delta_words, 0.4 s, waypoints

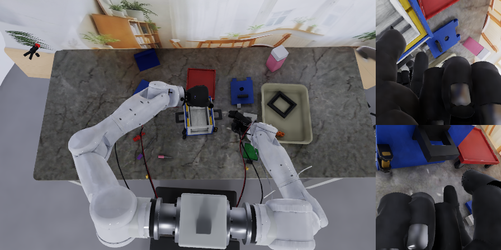R 191 1194 484, -55 6 83, 0 -100 7, 18, tips -6 -130 209, 0 -149 196, -25 -123 111, 3 -113 108, 6 -116 93. L 51 1118 510, 11 99 1, 97 -11 22, 24, tips 17 138 197, 27 168 188, -4 137 98, 19 125 96, 23 129 78. Camera 1277, 0 94 34, 100 0 0

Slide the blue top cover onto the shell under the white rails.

R right 0 open 3t501499500i500501499 L left 121 down 31 away 44 tipnear 2 ccw 26 tipleft 3 open 3t500500500i500500500m500500500
